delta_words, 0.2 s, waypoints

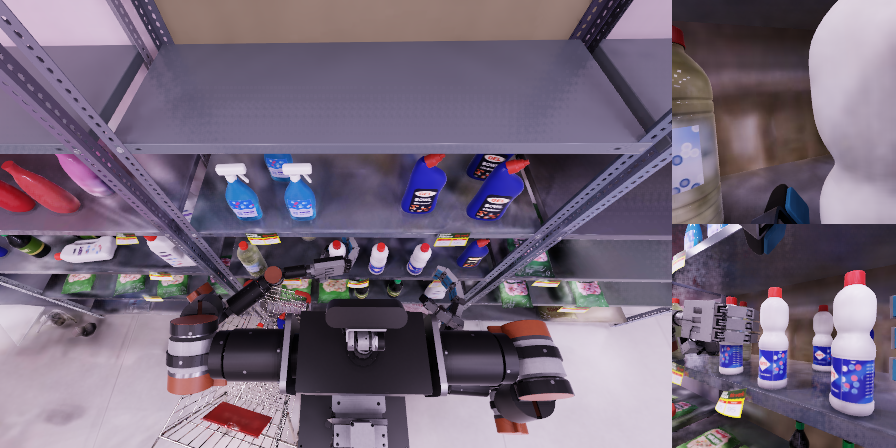R 305 1071 341, -83 -5 55, -44 -53 -72, 121, tips -102 -40 148, -150 -182 138, -123 -202 135, -93 -218 133. L -27 1130 559, -8 5 100, 89 -44 9, 39, tips -100 64 137, -99 115 135, -74 133 134, -43 142 127. Camera 1227, -2 86 50, 100 2 0

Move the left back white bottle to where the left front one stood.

R right 0 close 1t500500500i499499500m499499500r499499500 L open 5i501499500m500499500r500499499
